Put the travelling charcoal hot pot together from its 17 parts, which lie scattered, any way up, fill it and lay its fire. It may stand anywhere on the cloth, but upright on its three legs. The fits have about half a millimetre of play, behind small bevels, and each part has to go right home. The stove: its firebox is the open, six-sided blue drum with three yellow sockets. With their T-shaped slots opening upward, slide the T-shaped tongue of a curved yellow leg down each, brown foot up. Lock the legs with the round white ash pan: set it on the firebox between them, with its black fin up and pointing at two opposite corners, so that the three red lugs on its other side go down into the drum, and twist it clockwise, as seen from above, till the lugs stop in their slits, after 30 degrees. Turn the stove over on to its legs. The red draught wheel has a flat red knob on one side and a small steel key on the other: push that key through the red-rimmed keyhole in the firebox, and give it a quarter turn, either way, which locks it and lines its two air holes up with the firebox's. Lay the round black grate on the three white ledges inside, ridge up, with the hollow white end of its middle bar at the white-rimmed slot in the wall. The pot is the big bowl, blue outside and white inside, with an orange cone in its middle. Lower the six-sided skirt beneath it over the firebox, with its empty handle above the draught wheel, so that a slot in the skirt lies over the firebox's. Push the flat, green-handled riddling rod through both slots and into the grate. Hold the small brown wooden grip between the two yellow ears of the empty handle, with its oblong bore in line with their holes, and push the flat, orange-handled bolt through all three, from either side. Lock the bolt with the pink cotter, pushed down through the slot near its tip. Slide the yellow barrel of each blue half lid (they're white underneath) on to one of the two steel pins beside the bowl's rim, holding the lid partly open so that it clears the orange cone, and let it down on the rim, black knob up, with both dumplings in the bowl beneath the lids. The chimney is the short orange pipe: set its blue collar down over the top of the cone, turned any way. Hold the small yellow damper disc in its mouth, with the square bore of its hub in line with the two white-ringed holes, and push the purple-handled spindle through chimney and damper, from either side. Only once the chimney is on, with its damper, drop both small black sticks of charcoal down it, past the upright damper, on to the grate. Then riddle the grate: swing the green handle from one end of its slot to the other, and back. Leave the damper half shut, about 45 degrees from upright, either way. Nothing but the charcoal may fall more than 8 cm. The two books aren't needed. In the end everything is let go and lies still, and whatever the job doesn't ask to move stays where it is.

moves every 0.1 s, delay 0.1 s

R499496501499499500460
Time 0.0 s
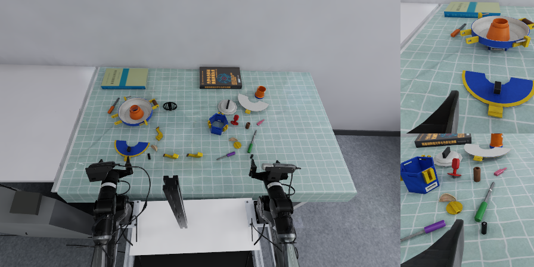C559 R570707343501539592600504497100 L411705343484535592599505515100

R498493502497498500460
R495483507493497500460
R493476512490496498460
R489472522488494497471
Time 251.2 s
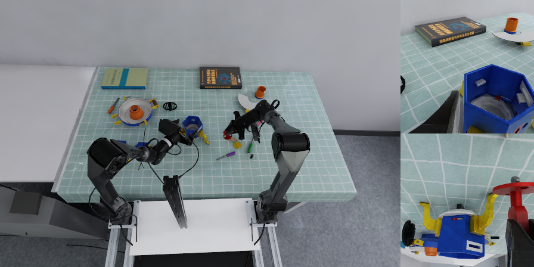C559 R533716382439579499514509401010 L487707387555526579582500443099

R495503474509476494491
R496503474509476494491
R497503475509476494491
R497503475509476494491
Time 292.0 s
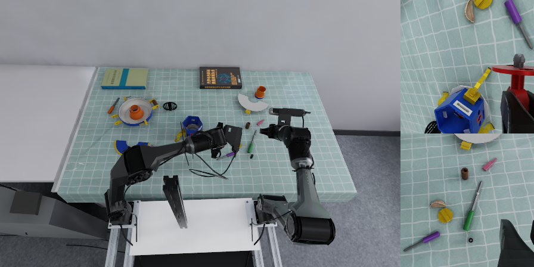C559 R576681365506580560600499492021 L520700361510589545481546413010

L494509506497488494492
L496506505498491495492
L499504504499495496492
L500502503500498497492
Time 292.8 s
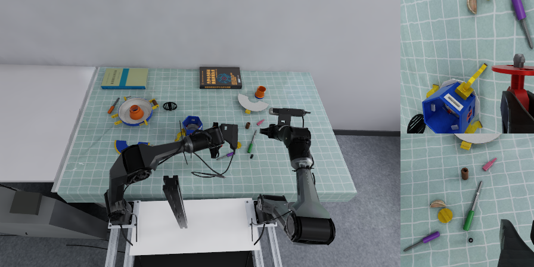C559 R576681365506580560600499492021 L517702362508590544493544411010

L501502504
L501502504
L501502503
L501502502
L500501501
hold
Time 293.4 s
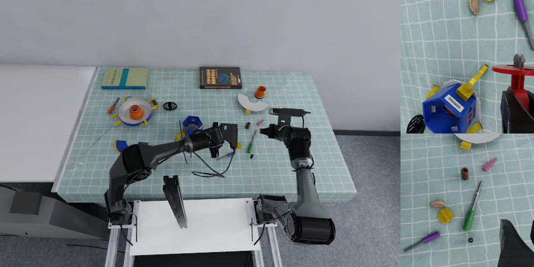C559 R576681365506580560600499492021 L518702363509589544494544411010

hold
L496505503498492497492
L492510505496485494492
L488513506495480492492
L487514506495478491492
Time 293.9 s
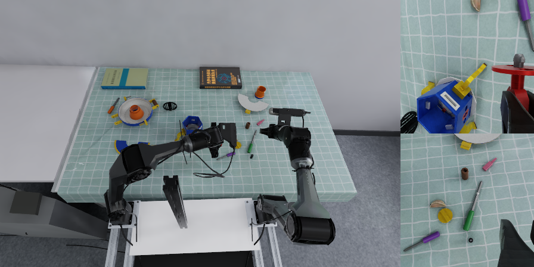C559 R576681365506580560600499492021 L516704363508590543504543410010

L487513505495478491492
L487513505495478490492
L487513505495478491492
L487513505495477491492
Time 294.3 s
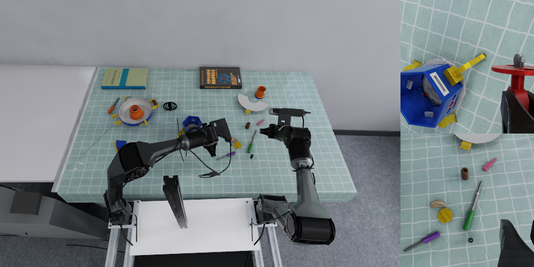C559 R576681365506580560600499492021 L511708365506592540530536412010

L487513504495477491492
L487513503496477491492
L487512503496478491492
L487512503496478492492
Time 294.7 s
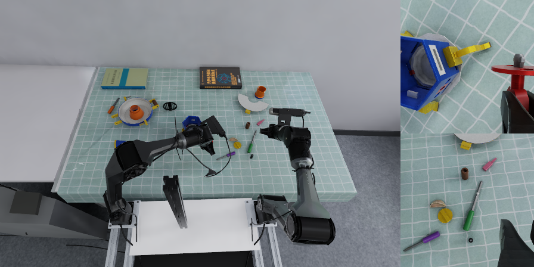C559 R576681365506580560600499492021 L506713366504593536555528422010

R495502502499499502500 L486512502496477492492
R489504504498497503500 L486512502496477492492
R476508509496493507500 L486512502496478492492
R466510512495491510500 L487512501496479492492
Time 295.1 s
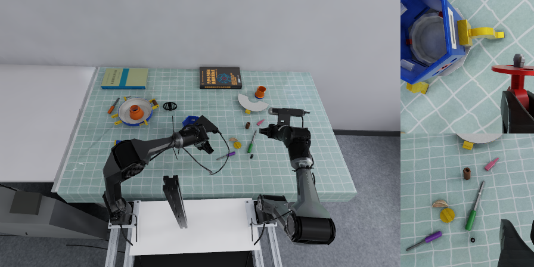C559 R574682366503581559600501493021 L501716367503594534576520438010

R470508511496492509500 L491508501497484495492
R468507511496491509500 L491508500497486495492
R464507512496490510500 L491508500498486495492
R462506512496490511500 L490508500498486496492
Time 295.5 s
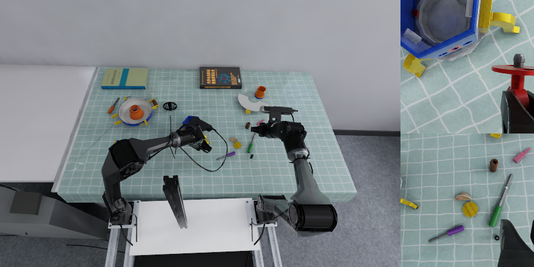C559 R564687369490585552599511502021 L498719367503595531587513453010

R460507511495490511500 L490508501498485496492
R458507510495490512500 L490508501497484495492
R458507510495490512500 L490508500497485495492
R457507508495491512500 L491508500497485496492
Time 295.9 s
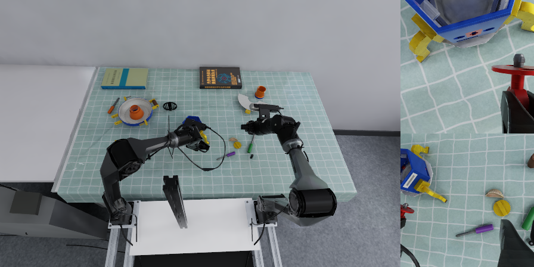C559 R552690372473586544596524511021 L494722367502596529594508468010

R455507507495491512500 L491508500498486496492
R456507507494491512500 L491507500498486496492
R470503505497494508500 L494505501499491497492
R474502504497495507500 L496504503499494498492
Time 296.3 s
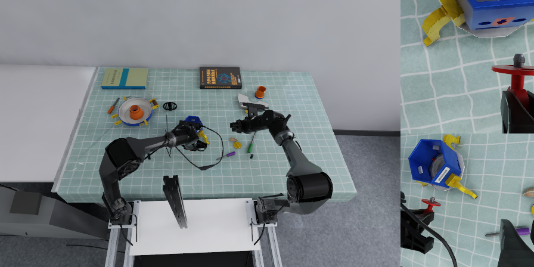C559 R538694375459584535591537517021 L491724367502596527599503483010

R475502503497495507500 L497503504499496499492
R474502503497495507500 L498503504499496499492
R476502502498495507500 L498503504499496499492
R480500502499496506500 L499503504500497499492
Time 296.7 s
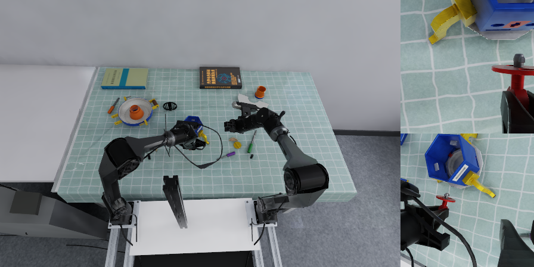C559 R531696375452582529587545519021 L490724368502596527599501489010

R486499502500497504500 L500503503
R489498502500498503500 L500503505
R489499502500498503500 L500503506
R489499501499497503500 L500503507
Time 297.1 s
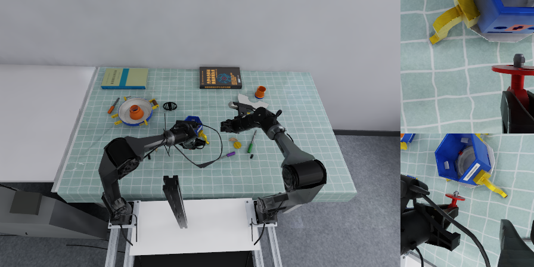C559 R527697375448581527585549520021 L490724369503596527600500491010

R488499501499497503500 L501503508
R490498501500498502500 L502504507
R493498500 L501505506
R495497500 L501505506
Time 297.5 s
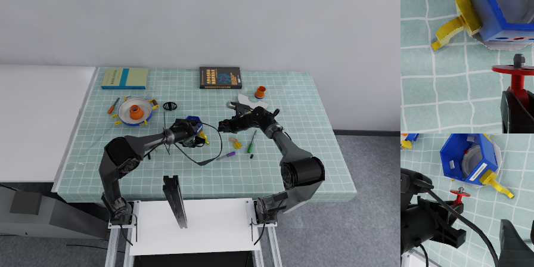C559 R524697376446580525584550520021 L490724371503596528600499492010

R497497501 L501504504
R497497501 L501504503
R497497501 L500505502
R497497501 L500505501
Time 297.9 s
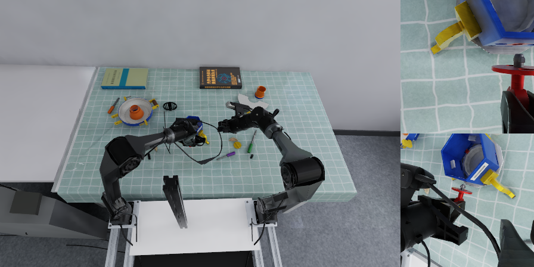C559 R524697376445580525584551521021 L490724372503596528600499492010

R497498501 L500505501
R497497501 L500505501
R498498501 L500505501
R498498501 L500505501
R498498501 L500504501
R498498501 L500502500
R499498501
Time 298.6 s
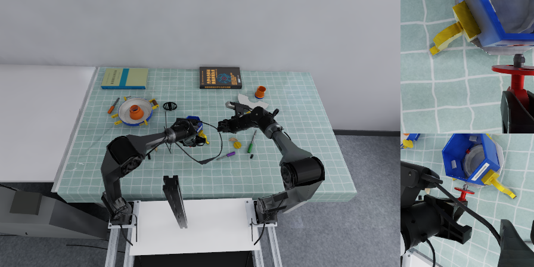C559 R523697376445580525584551521021 L490725372503596527600500491010

R498498501
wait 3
L499500500
hold
L499500502
L499500503499499501492
L499500503
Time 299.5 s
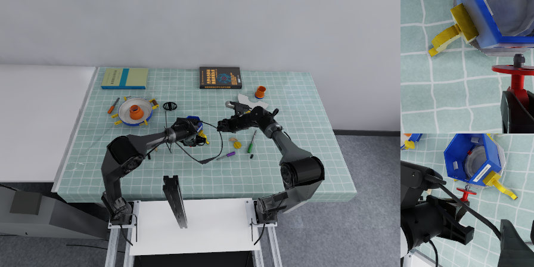C559 R523697376445580525583551521021 L491725373503596527600500491010

L499500502
hold
hold
hold
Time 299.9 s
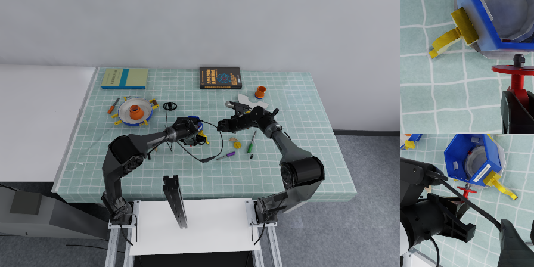C559 R523697376445580525583551521021 L491725373502596527600500492010

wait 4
L499501500
L499501501
hold
L499501502
L499500503
L500500503
L500500503
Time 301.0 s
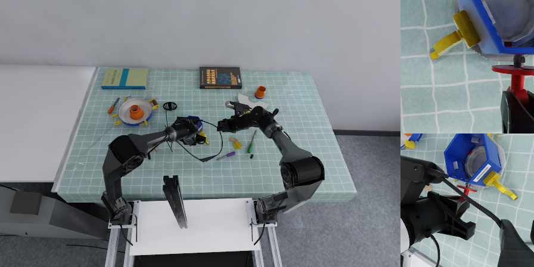C559 R523697376445580525583551521021 L490725374502596527600500492010

hold
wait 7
L500500501
L500500502
L500500503
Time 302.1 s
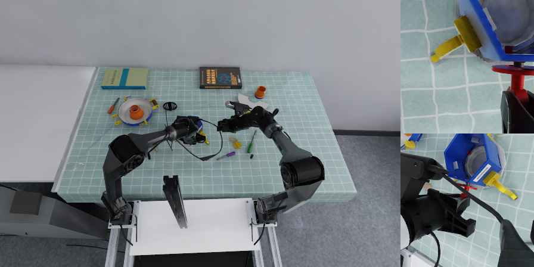C559 R523697376445580525583551521021 L490725375502596527600500492010

L501499504
L501500504
L500500504
L500500502
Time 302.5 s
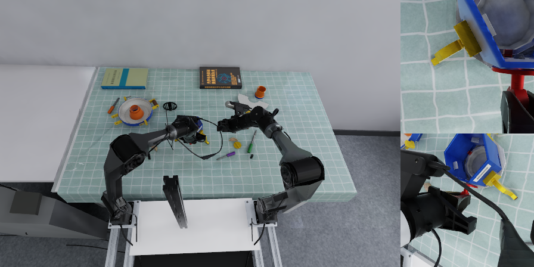C559 R523697376445580525583551521021 L490725376501596526600501492010

L500500502
hold
hold
hold
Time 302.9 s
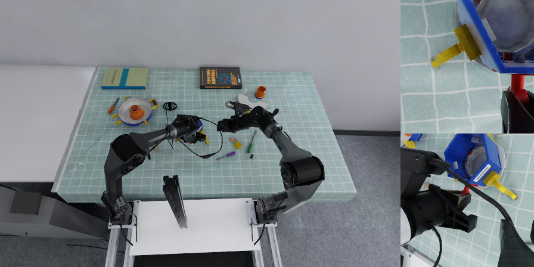C559 R523697376445580525583551521021 L490725377501596526600501492010

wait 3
L500500500500500498492
L500500500500500496492
L501500500499500492492
L501500499499500488492
L501501500500500485492
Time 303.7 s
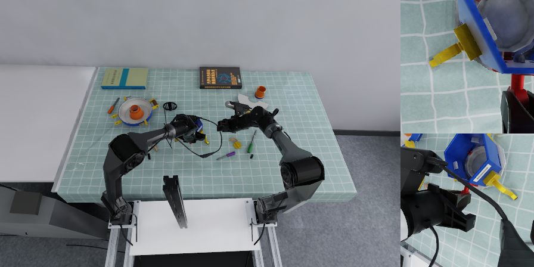C559 R523697376445580525583551521021 L490725377506597525600496492010

L502501499500500483492
L502500499499500482492
L502500499499500482492
L502500499499500482492
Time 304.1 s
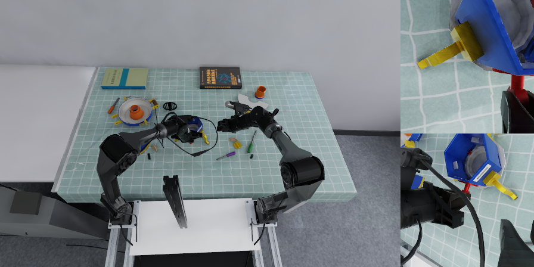C559 R523697376445580525583551521021 L491725377523594523597478492010

L502501499499500482492
L502501498499500483492
L502501498499500484492
L501501498499499485492
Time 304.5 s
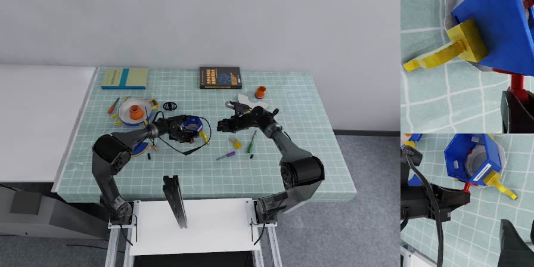C559 R523697376445580525583551521021 L491724377541588522591459493010

L500501498499499485492
L500501497499499485492
L501501496499500485492
L501501497499500486492
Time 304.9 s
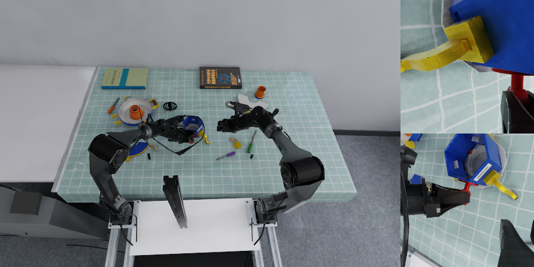C559 R523697376445580525583551521021 L492724377556580521583444494010

L501500497499500486492
L501500497499500489492
L501500498500500492492
L501500498500500495492
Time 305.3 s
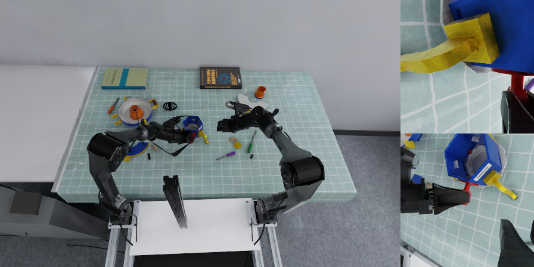C559 R523697376445580525583551521021 L492724377567572521574433495010

L501500497
L500500497
L500500497
L500500497
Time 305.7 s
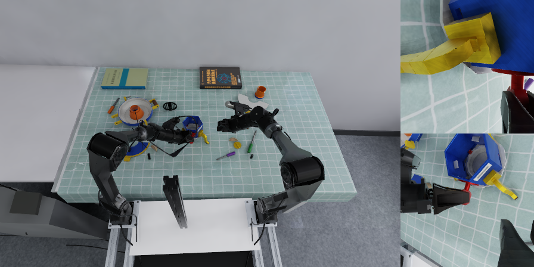C559 R523697376445580525583551521021 L492724377568570522572431494010

L500500497
L500501497
L500501497
L501500497
L501500498
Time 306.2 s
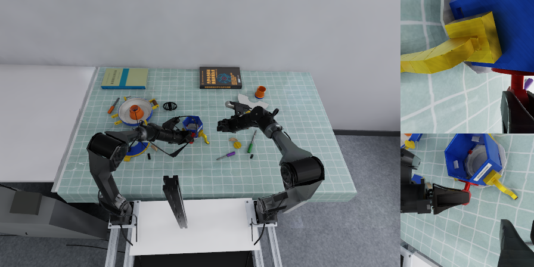C559 R523697376445580525583551521021 L492724377569569522572431495010

L500500498
L500500498
L501500498
L501500498
L501500498
L500500498499501500514
L500500498499501500512
L501500498499501500508
hold
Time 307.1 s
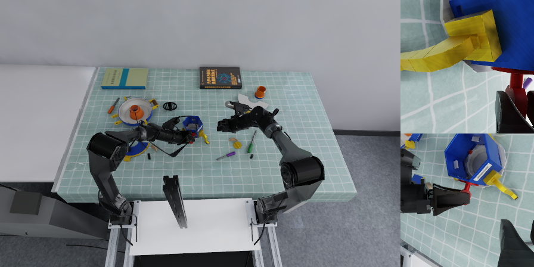C559 R523697376445580525583551521021 L492724377569569521571430495020

hold
hold
hold
hold
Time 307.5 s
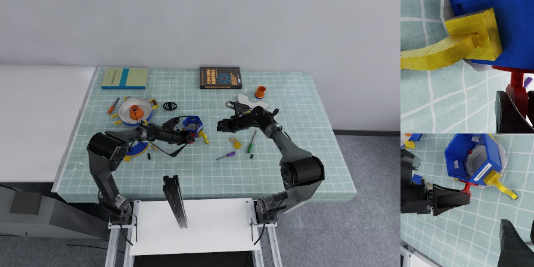C559 R523697376445580525583551521021 L492724376569569521571430495020

L498498500
L496496499
L491490497
L486485496
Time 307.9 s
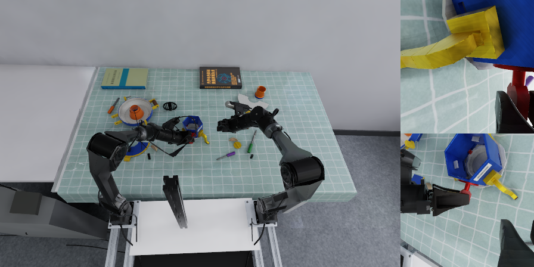C559 R523697376445580525583551521021 L491724376569570520572431495020

L483481494
L482481492
L485486492
L489490493
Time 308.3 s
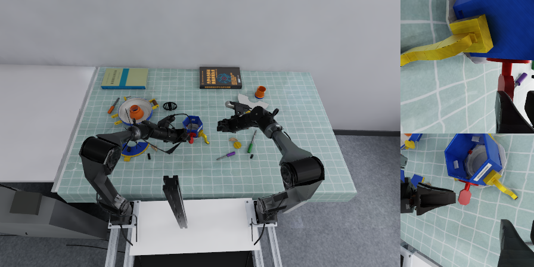C559 R523697376445580525583551521021 L486719376569569520571430495020

L494494495
L497496496
L498498497
L499498497
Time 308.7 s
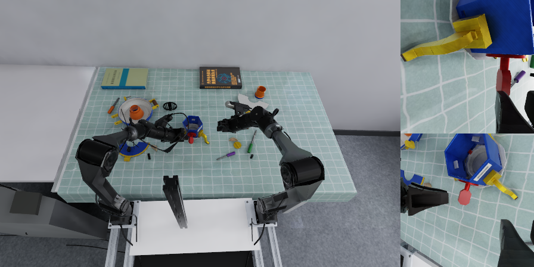C559 R523697376445580525583551521021 L484717375569569520572430495020

L499498497
L499498497
L499498498
L499498498
L499498498
L499498498
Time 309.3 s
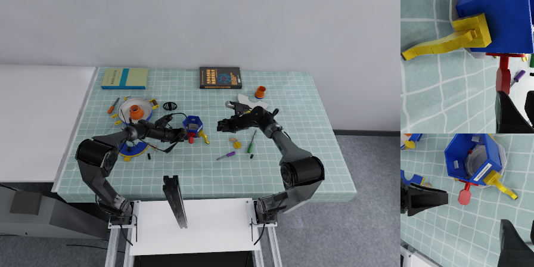C559 R523697376445580525583551521021 L484717375569569520572430495020

L499499498
hold
hold
hold
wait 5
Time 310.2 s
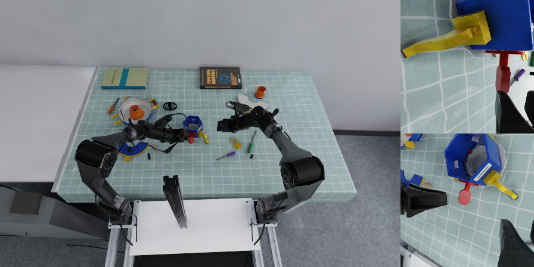C559 R523697376445580525583551521021 L484717374569569520572430495020

hold
R495502501500501501518 L495496501502500502500
R489503501501503503519 L490492502503500503500
R479507501502507505510 L478486503505500506500
R472512501502510506500 L468482503506500508500
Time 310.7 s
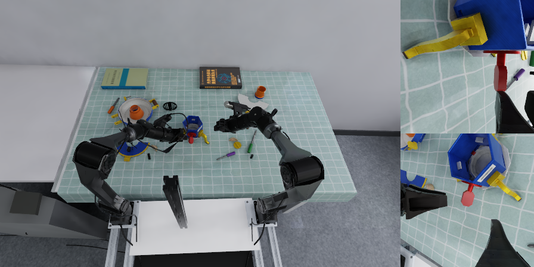C559 R520697376444578526583552521039 L482715374568570522573432493020

R476511501501510505500 L471484502506500507500
R478512500502512505500 L469484502506499508500
R479513497502513505500 L465484502506498510500
R477515496502514505500 L461483500506498511500
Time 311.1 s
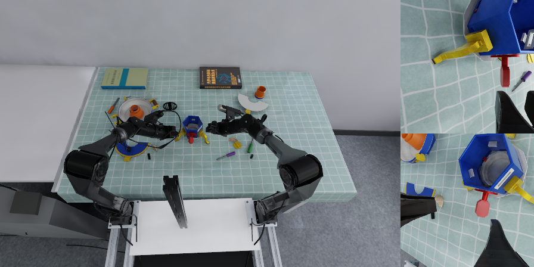C559 R512700376442574534581556515039 L472709375562574528578439488020

R480516493502516505500 L458484500506497513500
R483518492502518505500 L458484500506496513500
R489516493502516504500 L466487500505496511500
R494516491503517503500 L474489501504497508500
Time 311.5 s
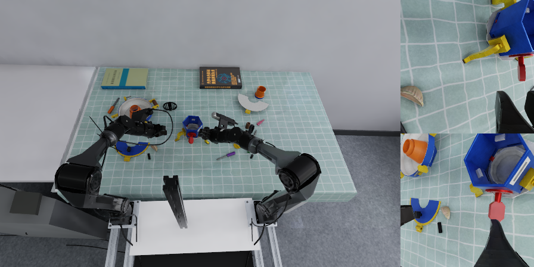C559 R504706373445570545580560504039 L459704375551579534586451486020

R498518487505519503500 L479490502504497506500
R504519484507521502500 L487493503503498504500
R510519485508522501500 L492495503502498502500
R510516492511522501500 L497497503
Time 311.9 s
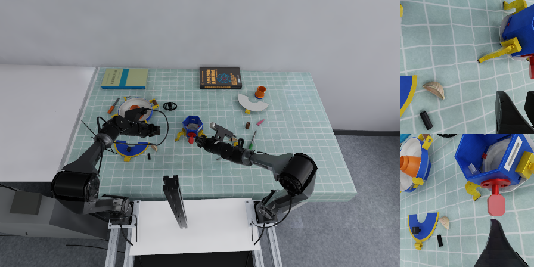C559 R502711367453566558578562493039 L453702374545581538589457486020

R508514498513521501500 L498497503
R498511503516518502500 L499497503
R492508506517514503500 L499498503
R490505506514510504500 L499498503
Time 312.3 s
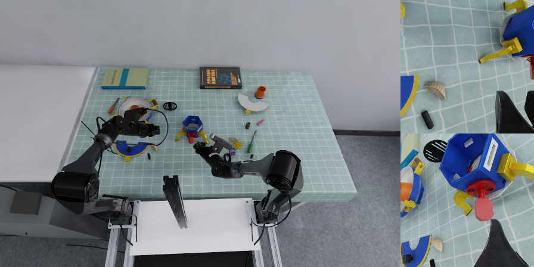C559 R502717366467557575576563485039 L452702374545581538589457486020

R488500504512506505500 L499497503
R487497502511503505500 L499498503
R488497500510501504500 L499498503
R489497500509501504500 L499498503
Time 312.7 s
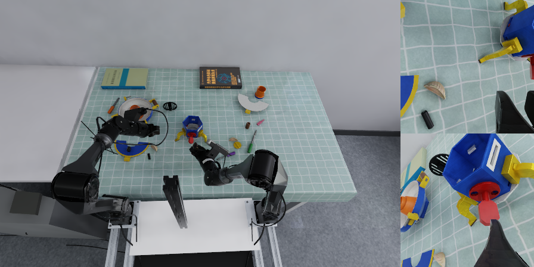C559 R499719366472547584573567487039 L452702374545581538589457487020

R490497500508500504500 L499498503
R490496499508500504500 L499498503
R490496498507499504500 L499498503
R492496499506499503500 L499498503
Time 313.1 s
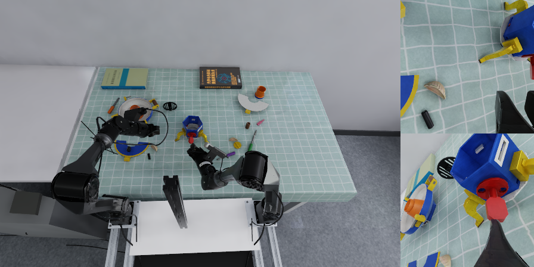C559 R496720366472540587571570491039 L452702374545581538589457487020

R494496500505499502500 L499498503
R496495500503499502500 L500499502
R497495500502499501500
R498496500
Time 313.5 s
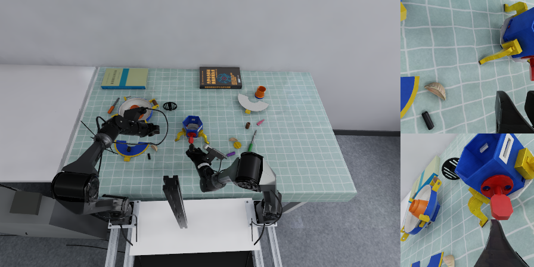C559 R495720366471537588570571493039 L452701374545581538589457487020

R498496500
R498496500
R498496500
R498496500
R498496500
R499496500
R499497500
R500498500
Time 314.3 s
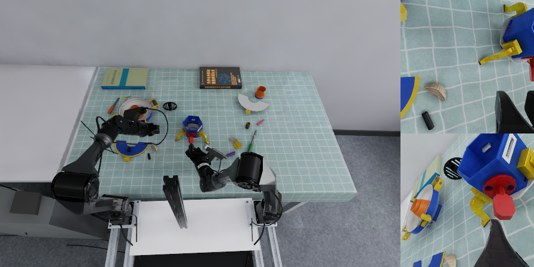C559 R494719366471536589570571494039 L452701375544581539589457487020

R500498500
R500498500
hold
R500498500
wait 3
R500500503
R500501507501501501500
R497504513
R495507519501502500500
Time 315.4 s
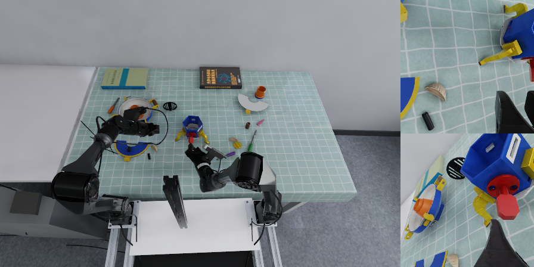C559 R493719367470535589569572496039 L452701375544581539589457487020

R494510522
R494510520
R496509516
R496509513
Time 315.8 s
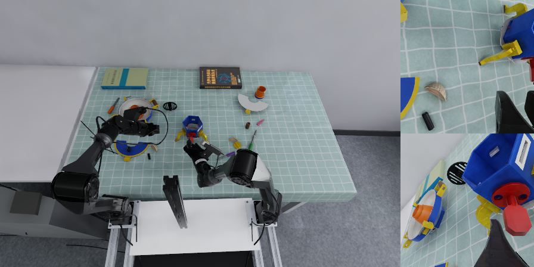C559 R491720373471533590569572496039 L452701375544581539589457487020

R497510511
R497510510499500498500
R498510508
R498510508
